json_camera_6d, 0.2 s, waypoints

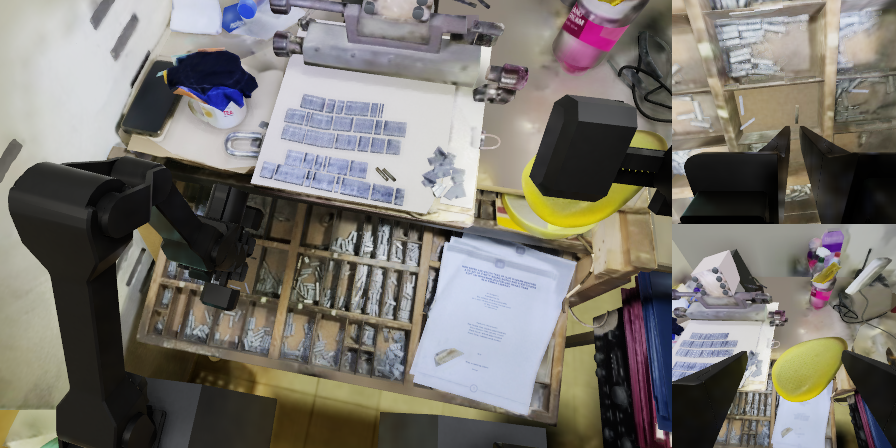R 233 -71 328, 10 -49 87, 99 13 -4, 86. L -180 68 826, 5 15 99, 27 -96 13, 9. Camera 614, 0 -40 -92
{"right": {"position": [0.233, -0.071, 0.328], "rotation": [0.090, -0.865, -0.493, 0.991, 0.127, -0.043], "gripper": 0.086}, "left": {"position": [-0.180, 0.068, 0.826], "rotation": [-0.963, -0.255, 0.089, 0.265, -0.955, 0.131], "gripper": 0.009}}

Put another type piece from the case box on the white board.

{"right": {"position": [0.233, -0.071, 0.328], "rotation": [0.090, -0.866, -0.492, 0.991, 0.127, -0.043], "gripper": 0.086}, "left": {"position": [-0.178, 0.064, 0.833], "rotation": [-0.962, -0.257, 0.092, 0.268, -0.955, 0.130], "gripper": 0.010}}
